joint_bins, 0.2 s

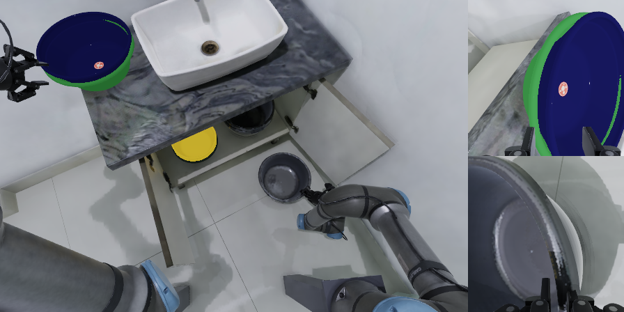R joints -102 -221 -53 29 117 48, 473 -424 -676, 48 33 -81, -67 -47 -58, 15. L joints -50 -112 -102 -35 53 -32, 690 498 176, 62 -26 -74, 67 -31 68, 47. Camera 155 4 752, 38 -4 -93, -9 -100 0

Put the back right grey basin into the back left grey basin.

128 128 128 128 128 128 1 128 128 128 128 128 128 139
